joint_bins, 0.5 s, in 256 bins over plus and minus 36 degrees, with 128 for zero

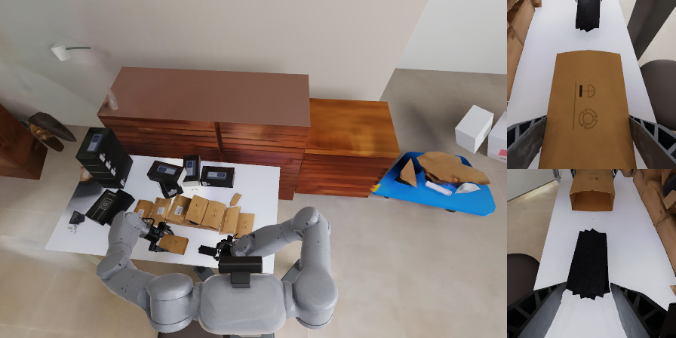R joints -22 -78 -41 -89 75 1 -12, 279 156 19, 14 69 -71, 98 -20 -1, 47. L joints 54 -33 -30 -45 -14 -40 -75, 326 384 23, -11 -55 -83, -98 20 -1, 75. Camera -111 -40 1357, 54 1 -84, -1 -100 -1

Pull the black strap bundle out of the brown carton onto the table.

129 132 126 125 126 126 128 122 128 128 128 128 128 128 128 209
